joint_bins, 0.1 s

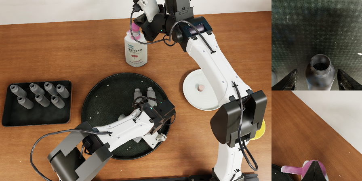R joints 18 118 114 -32 -29 -19, 517 2 277, 53 68 -51, 79 -61 0, 0. L joints -54 109 66 -53 -20 75, 225 35 31, 22 26 -94, -76 65 0, 48. Camera 24 20 891, 37 0 -93, -5 -100 -2

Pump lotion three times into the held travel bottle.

128 128 128 128 128 128 1 128 128 128 128 128 128 135
